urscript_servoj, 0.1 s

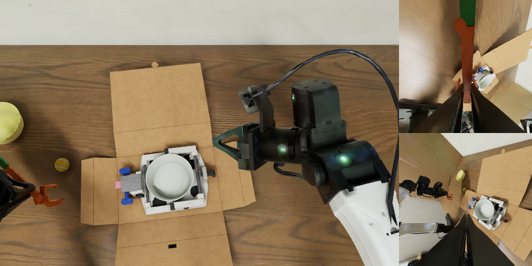R joints 14 89 81 -41 -50 10, 348 -31 278, 22 84 -50, 48 -53 -70, 0. L joints 36 92 77 -73 29 -17, 278 360 168, 32 -36 -88, 73 -49 47, 13. Camera 151 3 818, 37 0 -93, 1 -100 0
servoj([0.2482, 1.5537, 1.4161, -0.7182, -0.8682, 0.1713]) # right
rq_move(255) # right
servoj([0.6362, 1.6032, 1.3515, -1.2782, 0.5116, -0.2970]) # left
rq_move(219) # left

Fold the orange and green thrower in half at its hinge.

servoj([0.2697, 1.6580, 1.5247, -0.6742, -1.0155, 0.3144]) # right
servoj([0.5962, 1.5293, 1.3058, -1.3102, 0.6775, -0.2262]) # left
rq_move(255) # left
